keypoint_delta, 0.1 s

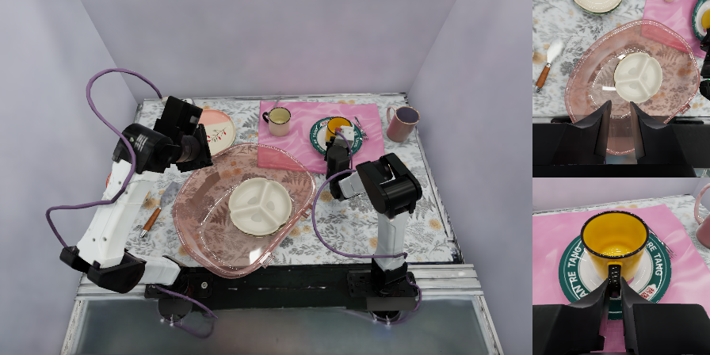R 233 892 663, 20 15 97, 98 0 -20, 11. L -175 634 423, 8 80 59, 97 -19 14, 26. Camera 952, -2 86 51, 100 3 0

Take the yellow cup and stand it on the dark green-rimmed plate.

R500500500469499506530498494 L500500500496501499504499501
